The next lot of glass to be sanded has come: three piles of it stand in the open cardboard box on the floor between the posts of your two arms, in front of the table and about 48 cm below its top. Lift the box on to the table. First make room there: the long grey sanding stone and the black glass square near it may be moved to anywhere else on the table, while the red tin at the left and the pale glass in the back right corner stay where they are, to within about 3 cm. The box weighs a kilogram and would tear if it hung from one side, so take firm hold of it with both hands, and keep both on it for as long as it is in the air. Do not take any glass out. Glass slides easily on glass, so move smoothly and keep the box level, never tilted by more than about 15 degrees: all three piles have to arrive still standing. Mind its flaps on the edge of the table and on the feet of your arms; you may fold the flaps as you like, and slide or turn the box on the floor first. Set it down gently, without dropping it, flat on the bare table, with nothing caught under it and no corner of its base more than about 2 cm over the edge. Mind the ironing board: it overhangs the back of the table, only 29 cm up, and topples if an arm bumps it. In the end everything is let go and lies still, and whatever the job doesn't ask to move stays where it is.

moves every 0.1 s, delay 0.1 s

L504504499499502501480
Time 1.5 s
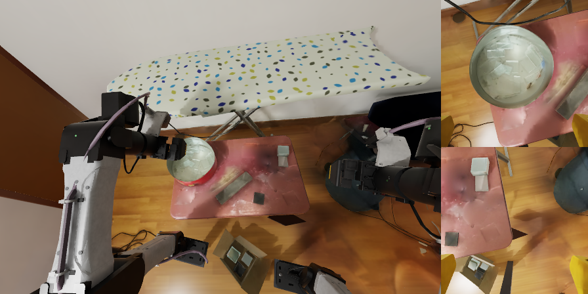C558 R579604290507589545598502481094 L448604319511588546598498480094

L508507498499503501480
L517517495497507503490
L527523493496511504500
L538531489494515505500
L545536487494517506500
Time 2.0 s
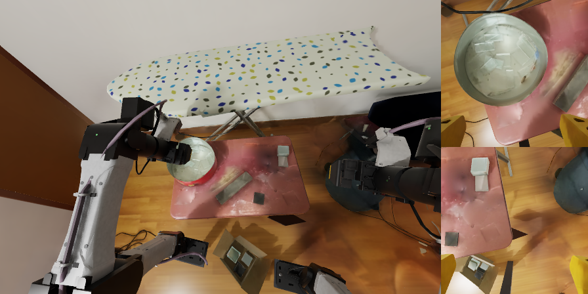C558 R579604290507589545598502481094 L455612317512592538596499471074

L549541485493519507500
L550544485493519508500
L550546486492519509500
L550549487491519509500
L549549488490519509500
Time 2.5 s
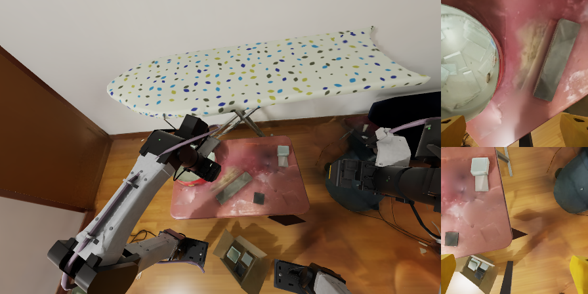C558 R579604290507589545598502481094 L477631310513597522582502443074

L549548487491519508500
L543542489492517507500
L536535489493515506500
L526523493496511504500
L520514497498509501500
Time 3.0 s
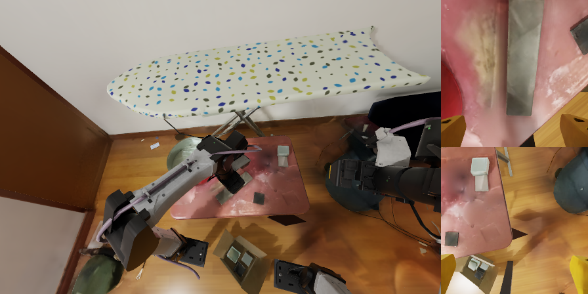C558 R579604290507589545598502481094 L494650305505600505566500425074

L513505500500506499500
L509500502501504499500
L507498502502503499500
L507497502502503499500
L507498503502503499500
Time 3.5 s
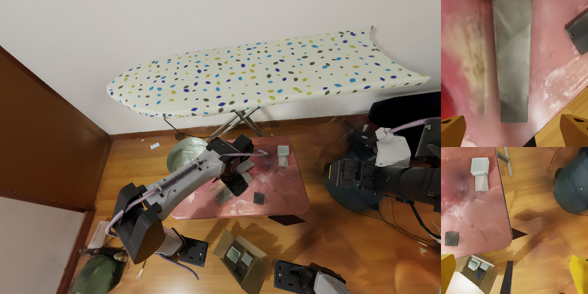C558 R579604290507589545598502481094 L497653304504600503563500422074

L506497503502503498500
L506497503
L504497502
L503497502
L502497502
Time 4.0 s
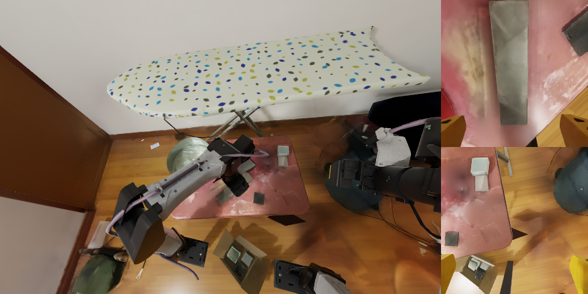C558 R579604290507589545598502481094 L498653304504600504561500421074

L502497502
L502498502
L501498501
hold
hold
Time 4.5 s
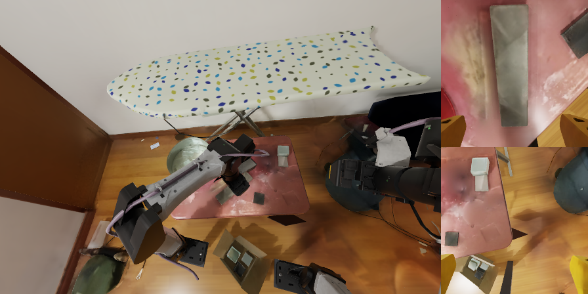C558 R579604290507589545598502481094 L498653304505600504561500421074

hold
L500504500499499501500
L499509501
L498524501497499503500
L496537499495498506500
L491551495493498508500
L487559491493497509500
L487551490494497507500
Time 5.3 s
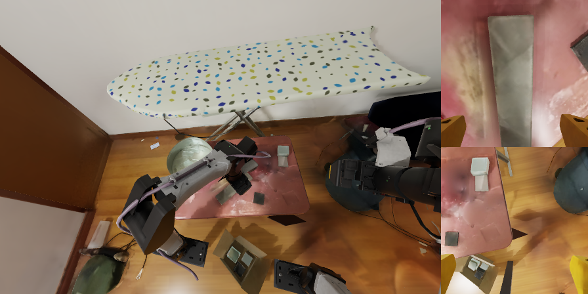C558 R579604290507589545598502481094 L501662307504600504561500420074

L486542489495498506500
L488530491496498504500
L488524490496498504500
L488518490496498504500
L488514491496498504500
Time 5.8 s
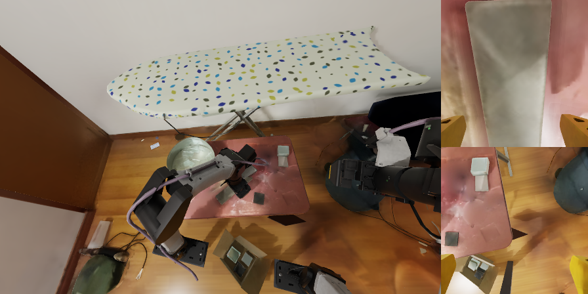C558 R579604290507589545598502481094 L500674307503600502561500421074

L488512491497498504500
L489512491497498504500
L488512491496498504460
L489511491496498504460
L491509493497498503460
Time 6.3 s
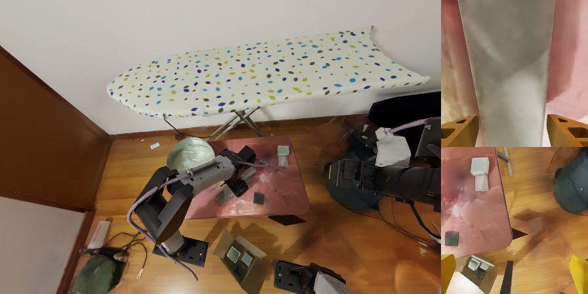C558 R579604290507589545598502481094 L500675306502600501561500421049

L491508494498498504460
L491508494498498504460
L491508494498498503460
R496504500499500500476 L492504496499498503490
R492509500498500500476 L493499497499498502490
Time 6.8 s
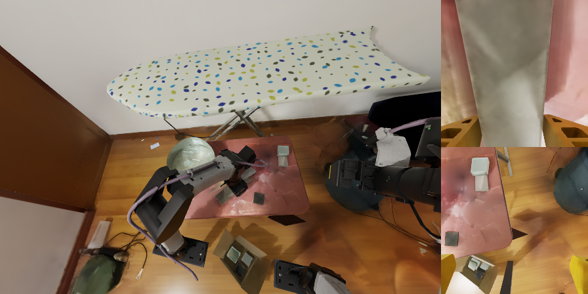C558 R579604290507589545598502481088 L500675306502600501561500421046

R480522500495501501488 L486491495500501501490
R471531501494503501500 L479482492501504501490
R460541500492505501500 L460480481500515502490
R456548499491508501500 L447477476500525502490
R453553498489510501500 L445479478501533499490
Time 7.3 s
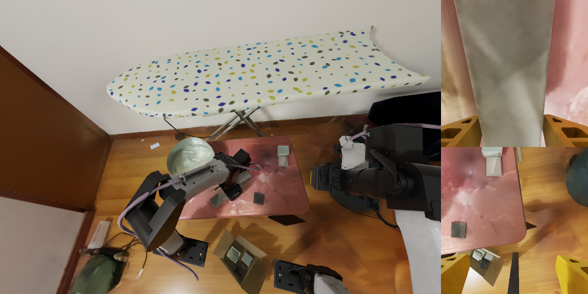C558 R566617292503593536599503486070 L491674300498600497556499417046

R454554498489512500500 L452481483503539496490
R454555500489512500500 L456485486504541495490
R454558502488512500500 L456489484504541496490
R453560501487512500500 L461494486504533496490
R452559501488512501500 L466497489504526497490
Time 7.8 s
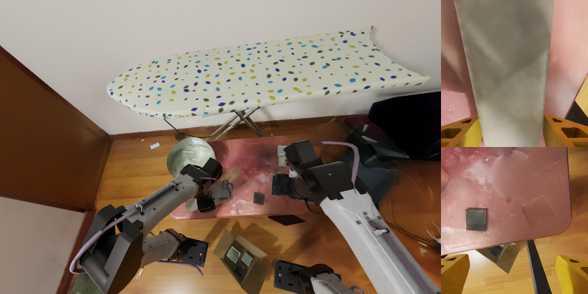C558 R543641292502598519598502482070 L468672290497600497521497402046

R458552500489511500500 L479500495503518497490
R463546499490510500500 L490501500504512497490
R473532498493508501500 L498498504504508497490
R480523498495506502500 L501495505504505497490
R489512497497505502500 L501495504503504498490
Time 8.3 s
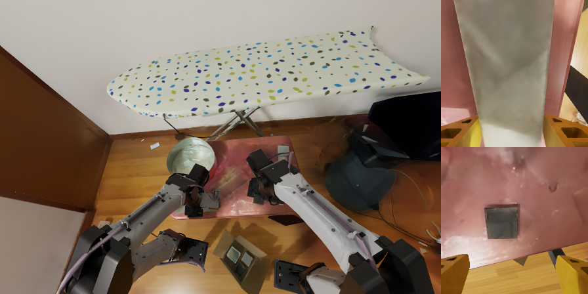C558 R527660293503600506597498474070 L460674286498600497505497400046

R493507498498503501500 L501494504502503498490
R496504498 L501494504502503498490
R497504498 L502494504503503498490
R497503498 L502495504503501498490
R497503498 L502495504
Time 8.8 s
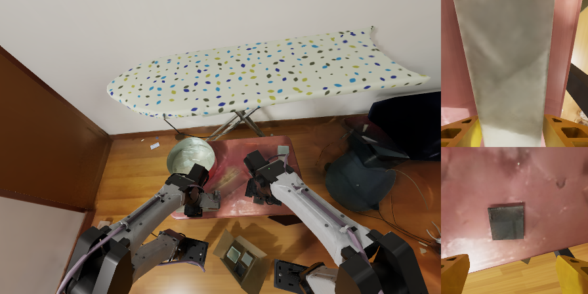C558 R526661293503600505596498471070 L459674286498600498502498400046

R497503499 L501497502
R498503499 L502498502
L502498502
L502498502
L502498502
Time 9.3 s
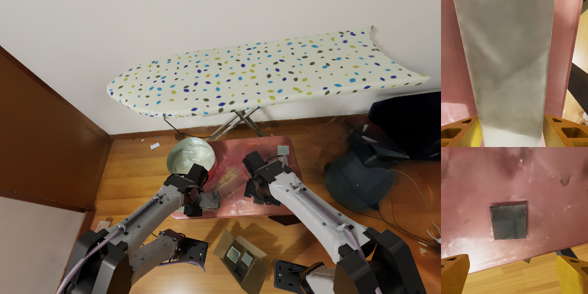C558 R525662292503600504596499471070 L460673287499600500501500400046

L502498502
L502498502
L502498502
L502498502
L502498502
R499505500 L501501502
R498510500499499500500 L501503502
R496523498496497501500 L500506501
R495534498493495501500 L500510501
R496535496494495501500 L499511499
R498531496496496501500 L497512494497500501490
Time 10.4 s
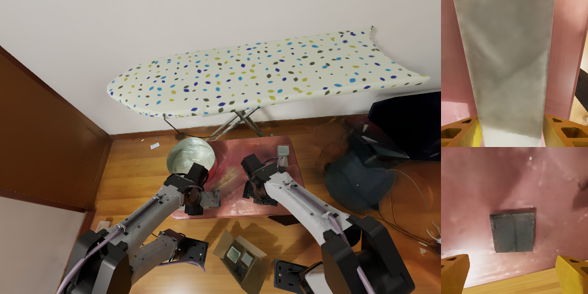C558 R524670293502600501596498472070 L461673289500600503502503400046

R500520497498497501500 L496511491496500502490
R500514498 L496511491496500502490
R501508499 L496510491496500502490
R501503500 L496510491496500502490
R501503500 L496510491496500502490
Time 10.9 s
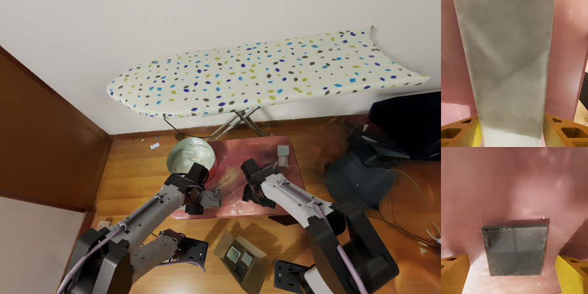C558 R523678292501600499597498474070 L461674289501600503502503400046

R501503500 L496508492497500501490
R501503500499499500460 L497506494498500501517
R501503500499499500460 L497506494497500501517
R502503499499499499460 L497506494497500501515
R503503499499499499460 L498502497
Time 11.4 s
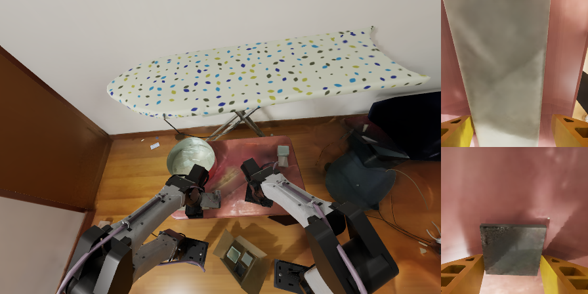C558 R523678292500600499597500474044 L460676287500600500502500400061

R503503499499499499460
R503503499499499499460
R502498502501499500490 L501497502501500499500
R502494505 L502494504502500499500
R512486509502499500490 L505485509504501498500
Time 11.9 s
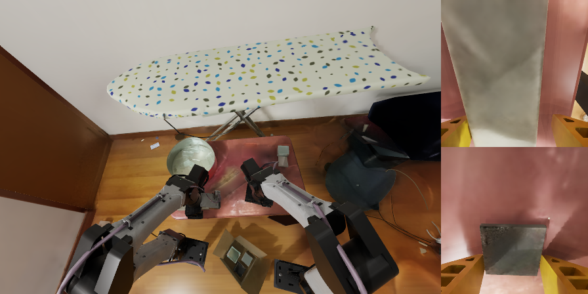C558 R523678292500600499597500475044 L460676287499600500502500400061

R523479514503500501490 L507476514506501497500
R542478518503500500490 L510462513506502497500
R555476519503500500490 L512452509505504497500
R561478523505498501490 L525457492501513496500
R562480526506497501490 L539465478498523495500
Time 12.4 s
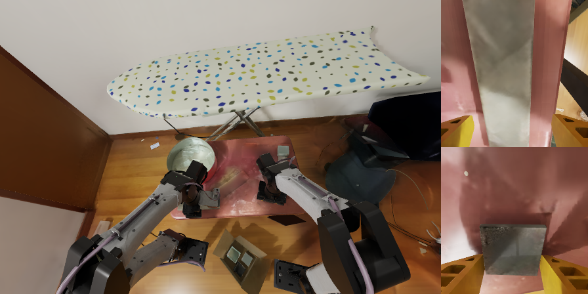C558 R537676293501600493596497473044 L461667286499600499500499400061

R554484526507495501490 L547478467497529493500
R546488524507494500490 L550485464498530491500
R531493519505494500490 L543488463498526491500
R521497515504496499490 L536490463497523493500
R511496514505497499490 L527490469497518494494
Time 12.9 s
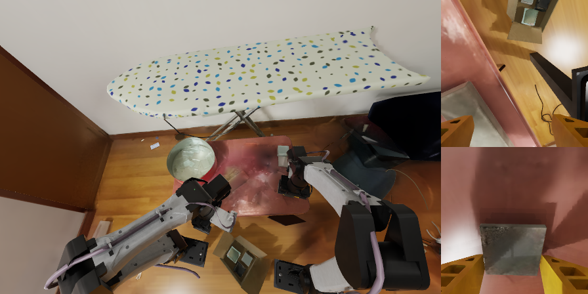C558 R556676298499600494597499474044 L476662272503600492460494409061

R507493512505499499490 L522491473497515495494
R506492510504500499490 L516491481498510495500
R506492510504501499490 L513492486499507496500
R506492510504501499490 L510492493500504497500
R506492510504501499490 L508492496500502497500
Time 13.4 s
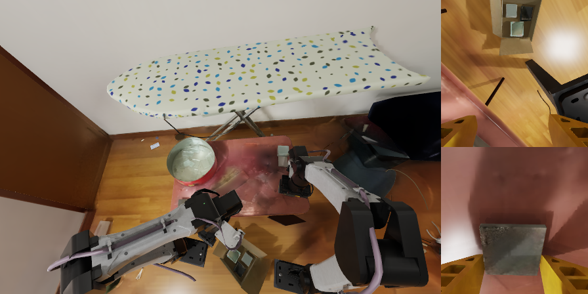C558 R557676299499600495597500477044 L481662262503599487445491417056

R505492509504501499490 L507492499500501497500
R503493507503500499490 L507492499501501497500
R502495505 L507492500501501497500
R502496503 L507492500501501497500
R501497501 L507492500501501497500
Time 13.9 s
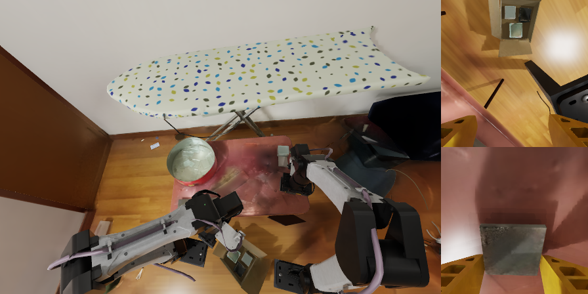C558 R558675301499600497597500476044 L482662262504599487444491418056

R501498500 L505494500
R500498500 L502496500
R500498500
R500498500
R500498500
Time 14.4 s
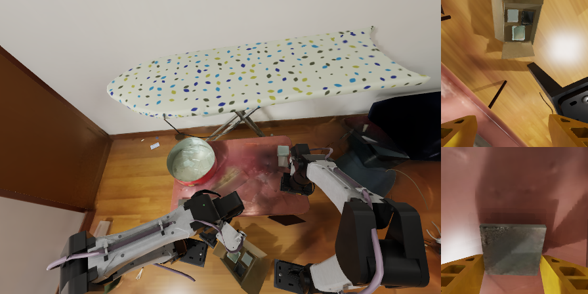C558 R558675301500600497597499476044 L483660262506599487443493418056

hold
hold
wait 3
R500502499
R500504500
R500508499
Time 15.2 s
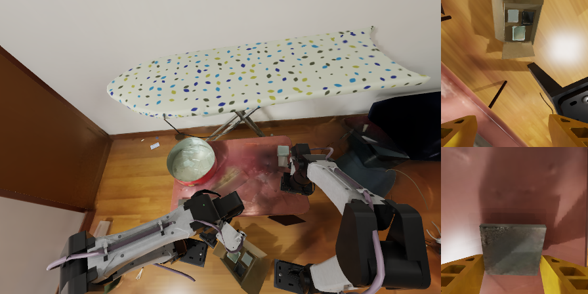C558 R558675301500600498597500476044 L483660262506599487443493418056

R500512499
R500513496
R499515492496500500490
R499514490495501500490
R500514490495501500490
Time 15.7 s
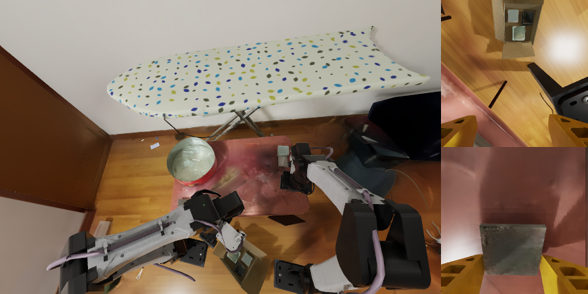C558 R558675303500600502597500476044 L483660262506599487443493418056

R499513490495500500514
R499513490495500500514
R499513490495500500512
R499513490495501500500
R499511492496501500500
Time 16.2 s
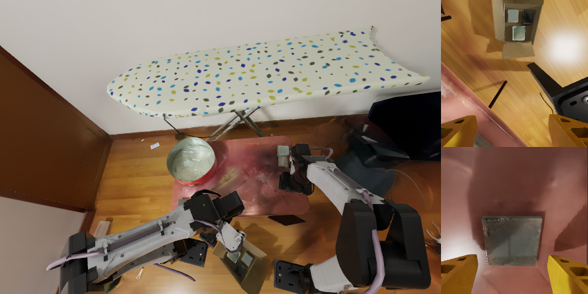C558 R558676303500600501597500476057 L483660262506599487443493418056

R499508495497500500500
R499499501500500500500 L498501501499497501500
R499491505502499500500 L496502502498494501500
R491479499504494498500 L491503505496485503500
R484468493506489496500 L486505507495477505500
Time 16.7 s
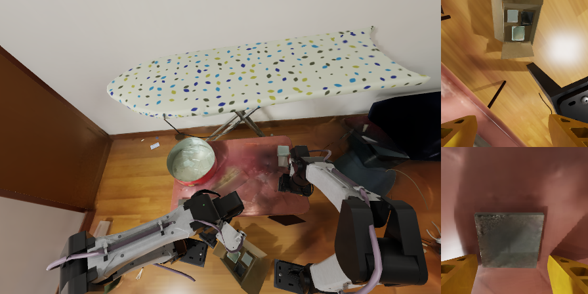C558 R558678301500600498597499476057 L483660262506599487445492417056

R470464471505479493500 L482507508493470507500
R460468449503470491500 L479509507492466508500
R456484437503463490483 L478510504491465509500
R457495438505460490483 L478512501490465509500
R459505441506458492491 L480514497489467510500
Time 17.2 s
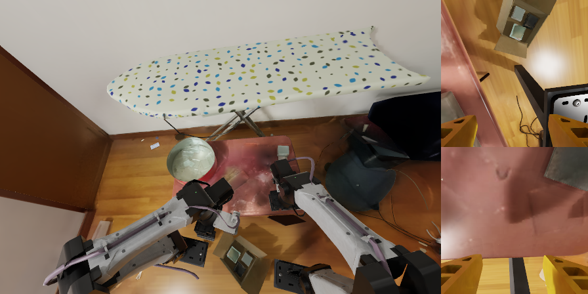C558 R544669283510600502599490511045 L478660267507598483482484403056

R460510444507457494500 L482515495489469510500
R461518447507457496500 L486516491489475509500
R462524448506458497500 L489517487490479509500
R464531449504462496500 L496519482491489508500
R467536450502466495500 L502520478493497507500
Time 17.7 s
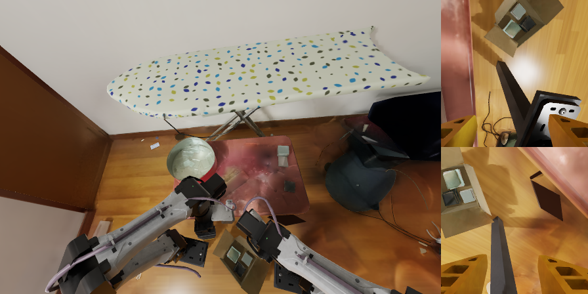C558 R525678258511598516570481569040 L474663266506597475515475404056

R472544452501472493500 L508524473495508505500
R477548452501476493500 L512527471497515504500
R481552455502484494500 L514534469498520504500
R483554457502489496500 L516539469498522504500
R483557461501499499500 L517550471499522504500
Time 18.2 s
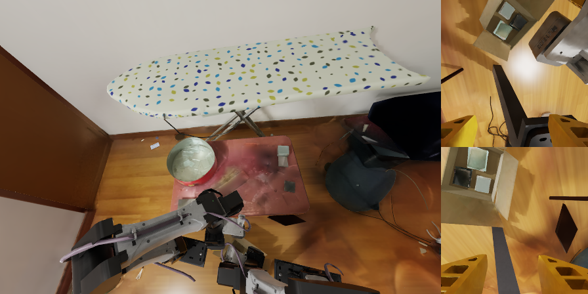C558 R513699237510597521534476591040 L483671257500597474496474404056

R476558465500505503500 L518559473500521504500
R470557469498513507500 L515567478501519505500
R471556472496517508500 L512572482502517505500
R473554475495520508500 L511574490504515504500
R475552477494521508500 L512574495505515503500
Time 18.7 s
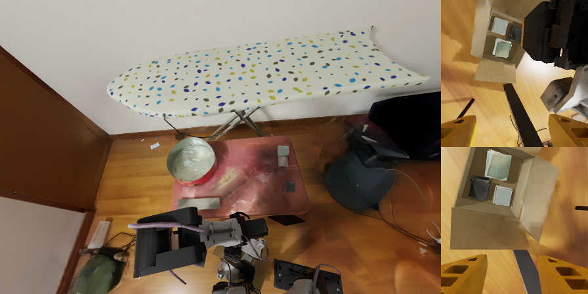C558 R504725226507597522540477589040 L498696248496597476468476408056

R477549479493521508500 L518572502506514499500
R478547481493520508500 L523572506507514496500
R480545483493519508500 L520572509507513496500
R481543483493518508500 L518572510507512496500
R484537485493516507500 L513564510506510496500
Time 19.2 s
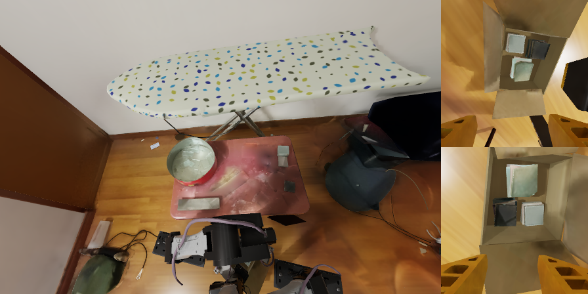C558 R495747221500599516563488577040 L511726248500598482453484413056

R486532486493514506500 L509556509505509496500
R489522488494510505500 L502540507504508497500
R491515490495507504500 L498529505504506499500
R494507492496504502500 L493517505503504500500
R494504492497502501500 L492511504503503501500
